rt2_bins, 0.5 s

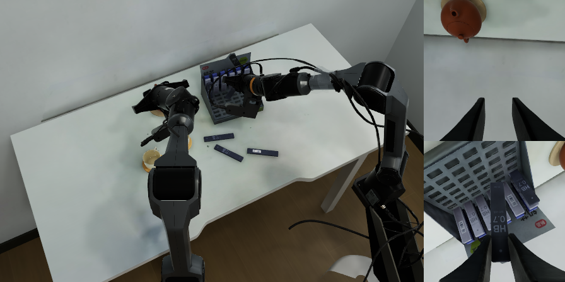R 457 -96 149, 73 0 -68, 34 86 37, 17. L 476 176 230, 78 9 -62, -13 99 -1, 26. Camera -250 365 1123, 48 -25 -84, -46 -89 0

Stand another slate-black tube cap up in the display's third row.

0 147 139 126 85 113 156 250 128 128 128 128 128 128 191
